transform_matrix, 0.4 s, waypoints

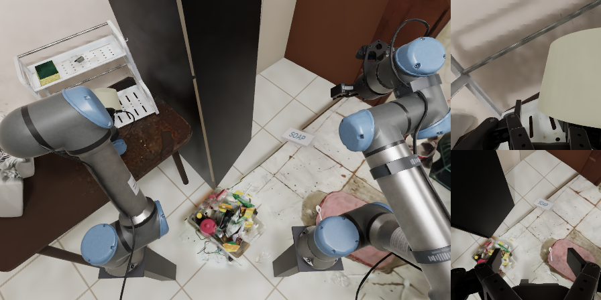R 375 -418 413, 45 0 -89, -1 -100 -1, 87. L 628 579 86, 80 57 -17, 44 -76 -49, 47. Camera -158 -32 1048, 49 0 -87, -3 -100 -2
right matrix: 0.894 -0.010 0.448 0.375 -0.014 -1.000 0.004 -0.418 0.448 -0.010 -0.894 0.413; gripper: 0.087
left matrix: 0.404 0.440 0.802 0.628 -0.316 -0.756 0.574 0.579 0.858 -0.485 -0.167 0.086; gripper: 0.047

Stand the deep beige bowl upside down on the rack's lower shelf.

left matrix: 0.436 0.320 0.841 0.623 -0.265 -0.848 0.459 0.573 0.860 -0.423 -0.285 0.075; gripper: 0.079
